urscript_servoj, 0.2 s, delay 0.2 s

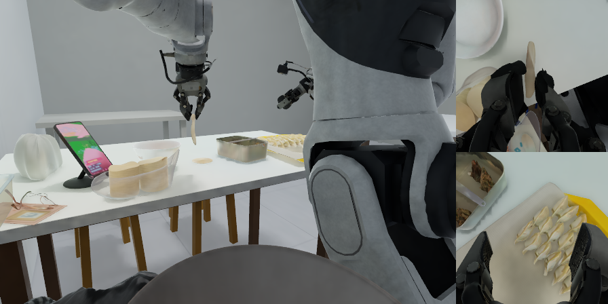R joints -80 -63 88 -114 -51 -31 64, 445 -174 177, 55 55 -63, 72 -69 3, 86. L joints 100 -27 -85 -139 35 18 -67, 302 253 173, 38 -17 -91, -42 -91 0, 9. Camera -381 539 246, 84 -49 -23, -50 -87 0
servoj([-1.4045, -1.1013, 1.5313, -1.9884, -0.8875, -0.5372, 1.1215]) # right
rq_move(72) # right
servoj([1.7540, -0.4674, -1.4886, -2.4175, 0.6105, 0.3185, -1.1762]) # left
rq_move(236) # left

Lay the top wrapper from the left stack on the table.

servoj([-1.2830, -1.0635, 1.4461, -1.8699, -0.7815, -0.7026, 1.1493]) # right
rq_move(100) # right
servoj([1.4069, -0.6506, -1.0642, -2.3679, 0.8258, 0.4457, -1.2969]) # left
rq_move(242) # left
